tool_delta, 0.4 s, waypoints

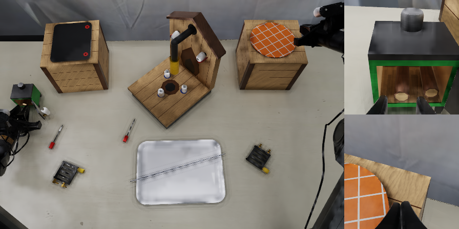R 393 656 614, -30 53 79, 94 0 35, 0. L -492 820 429, 1 33 94, 100 -2 -1, 20. Camera 852, -1 89 45, 100 1 0

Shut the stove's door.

R500500500500500500500 L503502484499502502499
